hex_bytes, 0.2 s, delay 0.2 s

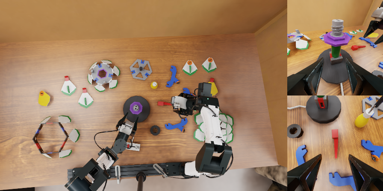R 186 1046 83, -57 82 8, 14 1 99, 64. L -50 1036 17, 38 28 88, 92 -2 -39, 53. Camera 1115, 1 99 12, 100 -1 0

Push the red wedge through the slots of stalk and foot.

81280F87A7F88337F888880080080080080080074C
